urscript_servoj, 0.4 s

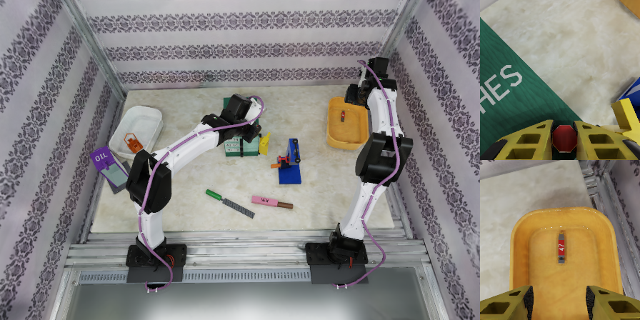R joints -13 122 115 -48 0 1, 533 -430 182, 56 -14 -81, -25 -97 -1, 38. L joints -40 111 93 -28 3 3, 410 -37 180, 51 -48 -71, -69 -72 -1, 14. Camera -162 3 957, 49 1 -87, -1 -100 -2
servoj([-0.2235, 2.1207, 2.0084, -0.8394, -0.0017, 0.0204]) # right
rq_move(151) # right
servoj([-0.6907, 1.9362, 1.6295, -0.4863, 0.0607, 0.0564]) # left
rq_move(216) # left

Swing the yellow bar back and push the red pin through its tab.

rq_move(149) # right
servoj([-0.6924, 1.9053, 1.6968, -0.6147, 0.0652, 0.0531]) # left
rq_move(255) # left
